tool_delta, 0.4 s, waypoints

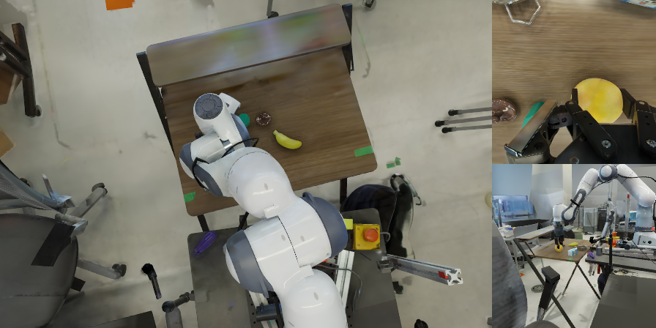R -92 1326 316, 0 100 0, -97 0 -25, 56. Camera 1367, -1 98 18, 100 1 0

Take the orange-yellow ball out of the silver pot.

R500500501500500500531
